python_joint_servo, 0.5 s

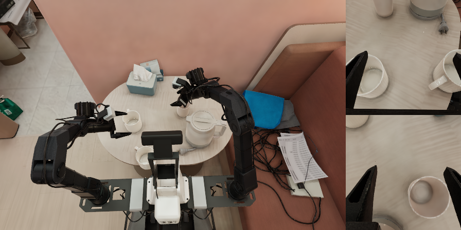R joints 26 119 -93 24 25 -31, 409 -49 178, 30 63 -71, 91 -42 0, 75. L joints -1 85 -42 11 -59 53, 256 180 207, 27 -86 -42, -95 -30 0, 101. Camera -162 -13 963, 52 -2 -86, -3 -100 0
right.servo_j([0.446, 2.083, -1.622, 0.419, 0.440, -0.535])
right.gripper.move(0.075)
left.servo_j([-0.024, 1.486, -0.729, 0.197, -1.034, 0.927])
left.gripper.move(0.101)

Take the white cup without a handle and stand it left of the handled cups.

right.servo_j([0.404, 2.153, -1.634, 0.443, 0.338, -0.499])
right.gripper.move(0.101)
